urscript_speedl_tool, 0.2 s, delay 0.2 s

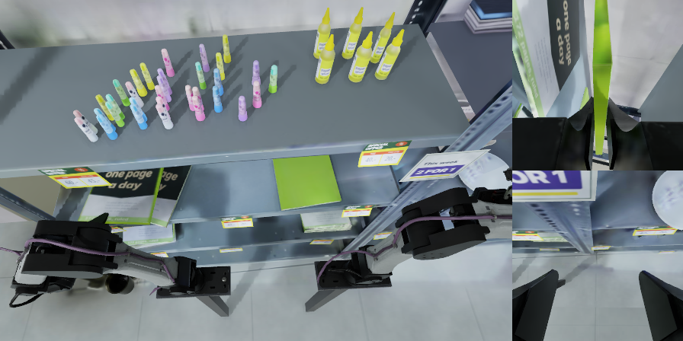R 548 708 305, -3 56 83, 100 -3 5, 87. L -436 807 313, 6 17 98, -1 -98 17, 11. Camera 931, -1 87 50, 100 1 0

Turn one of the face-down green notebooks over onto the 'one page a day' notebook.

speedl(in_tool([0.000, 0.000, 0.000, 0.00, 0.00, 0.00]), a=5) # right
rq_move(0) # right
speedl(in_tool([0.042, -0.126, 0.011, 0.08, -0.30, 0.06]), a=5) # left
rq_move(255) # left
